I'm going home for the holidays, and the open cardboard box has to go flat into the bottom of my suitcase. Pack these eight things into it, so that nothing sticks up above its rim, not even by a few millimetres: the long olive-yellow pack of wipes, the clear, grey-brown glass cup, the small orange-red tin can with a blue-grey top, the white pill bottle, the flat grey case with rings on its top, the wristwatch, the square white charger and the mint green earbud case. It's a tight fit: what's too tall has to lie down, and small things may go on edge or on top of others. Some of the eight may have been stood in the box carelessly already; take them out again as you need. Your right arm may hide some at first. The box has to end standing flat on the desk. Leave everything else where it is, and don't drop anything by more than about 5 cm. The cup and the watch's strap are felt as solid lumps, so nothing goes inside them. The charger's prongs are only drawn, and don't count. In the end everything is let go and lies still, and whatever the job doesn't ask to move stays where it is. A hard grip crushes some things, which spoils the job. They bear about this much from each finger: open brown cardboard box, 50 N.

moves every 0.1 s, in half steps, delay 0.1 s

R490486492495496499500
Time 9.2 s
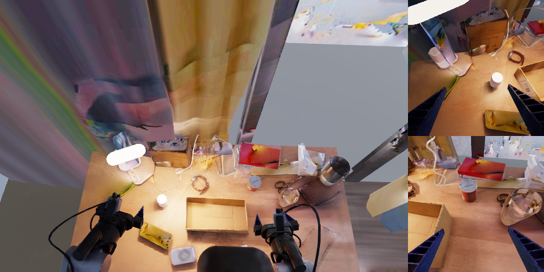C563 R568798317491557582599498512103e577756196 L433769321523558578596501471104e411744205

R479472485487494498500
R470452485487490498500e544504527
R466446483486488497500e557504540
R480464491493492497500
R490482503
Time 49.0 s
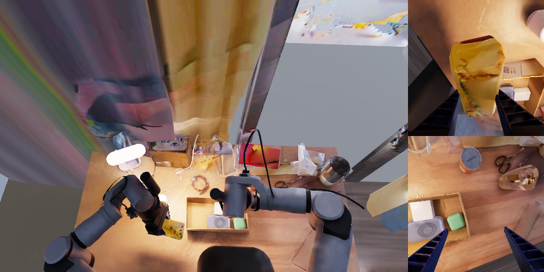C563 R548786320530593519595472488091e586702294 L466794301521596479526515595052e404727269

R517514513508502498500e507514496
R528522511511504495500e513524494
R536528513512506493500e515530491
R540532516514506492500e517536490
R545534517518506491500e521540485
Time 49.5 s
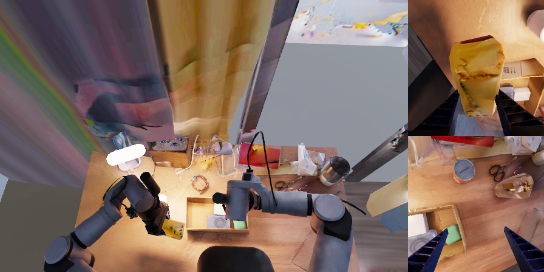C563 R554790326535589529593469481091e588707292 L466794301521596479526515595052e404727269

R549536515521506492500e525544480
R552536516521506492500e528546476
R552534513524506493500e528548473
R552532508526506493500e530550468
R550530502526506493500e529550466
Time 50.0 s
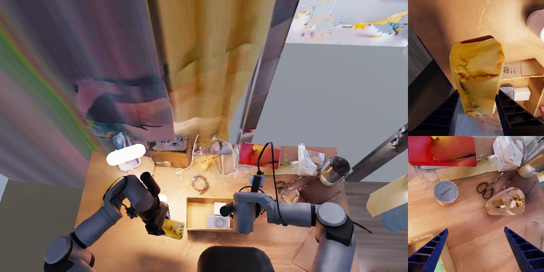C563 R567797332543577548590469469091e594718287 L466794301521596479526515595052e404727269

R548524499526506493500e528550462
R546520495527506495500e529548459
R543516490527506498500e529546455
R540510485528506500500e528542453
R535504481528506500500e525540452
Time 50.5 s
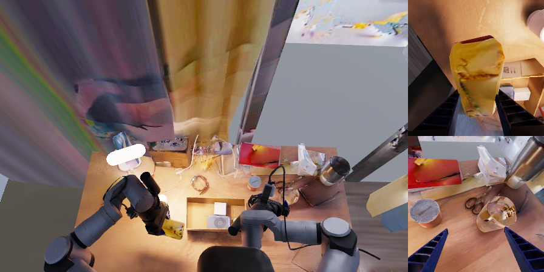C563 R577800334548561563587476457091e600729278 L466794301521596479526515595052e404727269

R530500477528504500500e522538452
R527498475526504501500e522534452
R525496471524504502500e519528454
R520492471523504503500e518524456
R517490471521502504500e516520457
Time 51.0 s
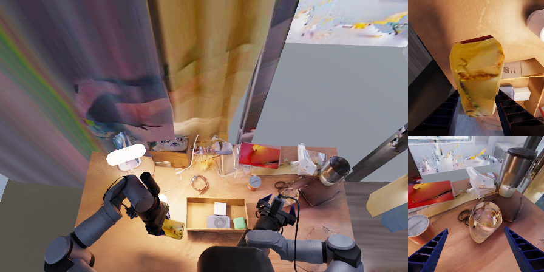C563 R584797329550541576586490449091e606737266 L466794301521596479526515595052e404727269

R516490472518502503500e516518460
R514492473515502502500e513514467
R510492478511502503500e510510473
R507494481508502502500e506508480
R504498488e503506486
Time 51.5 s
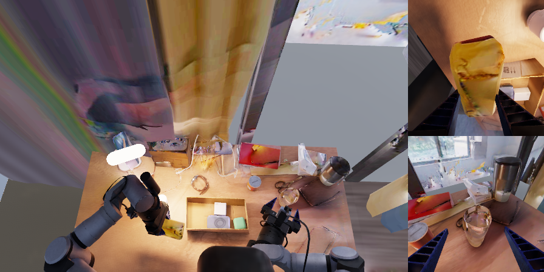C563 R586793325550531581585499447091e608741259 L466794301521596479526515595052e404727269

R503502493e503502493
R502502496
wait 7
L508502505499498498490e506504506
L533506520495492496490e524514520
L567512537494486494490e551526537
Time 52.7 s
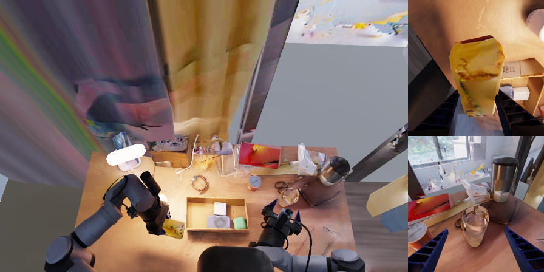C563 R587794324550531581585500447091e609741258 L467794302522595479525515596052e407728271

L597516549491482494490e574532553
L621518549489482493490e596530561
L638518543486484497490e614522564
L644516530484486500490e628512561
L641512517486488504490e632502551
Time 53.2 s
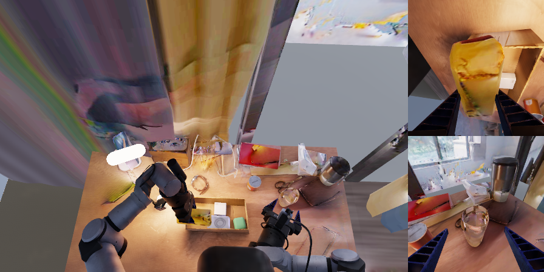C563 R587794324550531581585500447091e609741258 L501798313531591473510526596052e431734284

L626510503489492509490e623492538
L605508492490496511490e610486527
L576506491495498510490e586486515
L544504495498498508490e551490507
L515502498e520496502
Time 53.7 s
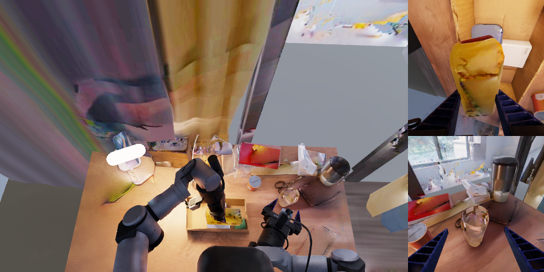C563 R587794324550531581585500447091e609741258 L524800312526591468504532595052e455733292

hold
hold
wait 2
R503510505 L501504497
R505520511 L501508497
R508526514 L501508497
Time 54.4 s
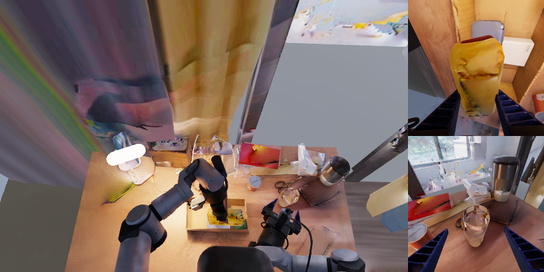C563 R587795325550531581585500447091e609742257 L525801312525591468503533594052e457733292

R508520509e496518474 L501506497
R509520506e497520469 L503506498
R511526507 L503508498e497490507
R510526513 L501508497e495488508
R507520512 L495508503
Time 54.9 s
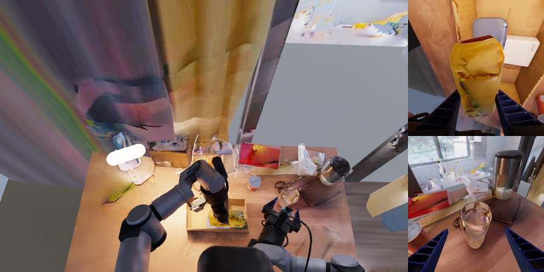C563 R589800328550531581585500447091e608745254 L526802311525591467503533594052e457733292

R506522510e493514485 L500506500
R507524512e491516482 L502506499
R512528509 L502508496
R510516508 L501508497
R510510513 L502516499
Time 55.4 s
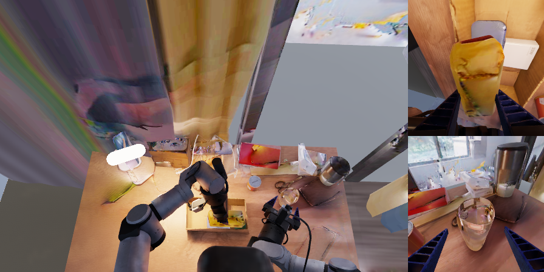C563 R590806331550531581585500447091e606747252 L526804311525591468503533594052e457733292

R511508519 L500526500
R514508524 L499532498
R511504522 L499524498
R511504522e496504498 L500522500e505496501
R512504523e497504499 L500528500e507496500
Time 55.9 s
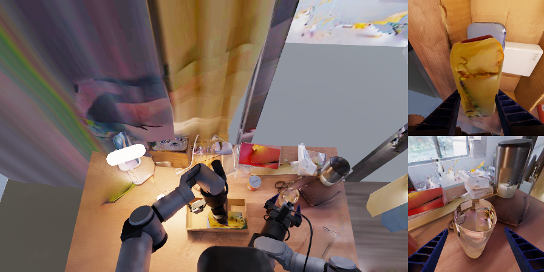C563 R593808335550531581585500447091e606747253 L526809311525591467503533594052e459734291

R517508520 L496534500
R513508513 L496530500
R507502512500500500474 L497518495
R505500511500500500474 L502512499
R505498511502500499460 L500510504500502500516
